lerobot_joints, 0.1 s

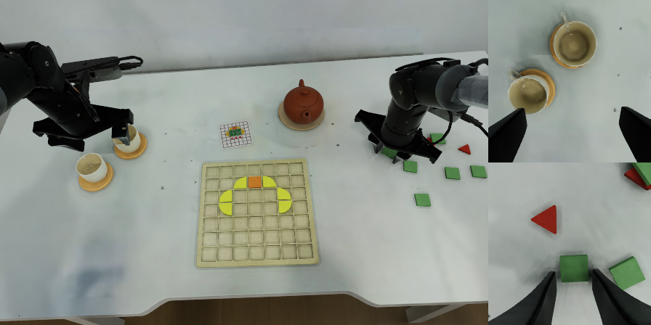R joints 18 121 -79 -10 45 54, 415 -269 13, 10 -9 -99, -68 -74 0, 34. L joints 8 108 -83 -2 59 -8, 411 288 120, 17 -2 -98, 6 -100 3, 83. Camera 20 -2 630, 54 4 -84, -3 -100 -7
{"right_j1.pos": 17.8, "right_j2.pos": 121.3, "right_j3.pos": -78.8, "right_j4.pos": -10.3, "right_j5.pos": 44.5, "right_j6.pos": 54.4, "right_grip.pos": 34, "left_j1.pos": 8.3, "left_j2.pos": 108.3, "left_j3.pos": -82.8, "left_j4.pos": -2.3, "left_j5.pos": 58.7, "left_j6.pos": -8.2, "left_grip.pos": 83}

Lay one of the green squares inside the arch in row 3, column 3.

{"right_j1.pos": 17.8, "right_j2.pos": 121.3, "right_j3.pos": -78.8, "right_j4.pos": -10.3, "right_j5.pos": 44.5, "right_j6.pos": 54.5, "right_grip.pos": 33, "left_j1.pos": 8.3, "left_j2.pos": 108.3, "left_j3.pos": -82.8, "left_j4.pos": -2.3, "left_j5.pos": 58.7, "left_j6.pos": -8.2, "left_grip.pos": 84}
